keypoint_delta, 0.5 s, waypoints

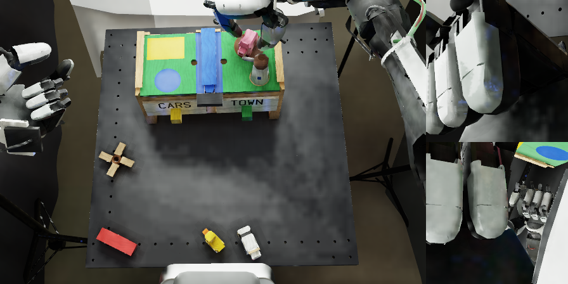R 30 691 450, -23 87 -44, 87 -1 -49, 29, tips 39 100 68, 41 45 74, 22 74 4, 36 74 -10, 49 73 -28. L -272 623 376, 51 -25 82, 34 94 8, 35, tips 24 -101 84, 23 -39 86, 23 -73 23, 39 -70 12, 57 -68 2. Camera 839, -4 94 35, 100 5 0

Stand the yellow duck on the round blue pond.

R496442490496501502511501499t500500500i500500500r500500500 L500500500502504500498495499t500500500i500500500
